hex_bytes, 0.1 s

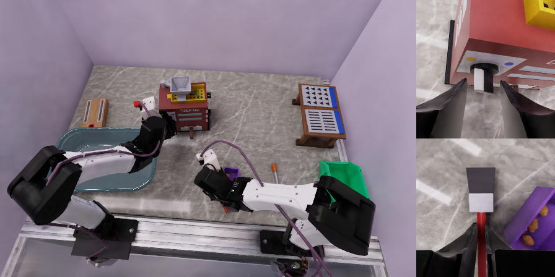R 24 822 273, -25 78 57, 89 -5 46, 9. L -146 739 489, 7 35 93, 94 -34 6, 36. Camera 849, 1 87 50, 100 -1 0

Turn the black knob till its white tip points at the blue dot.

7EC7F681C8038117FEFFF80080080080080080094E
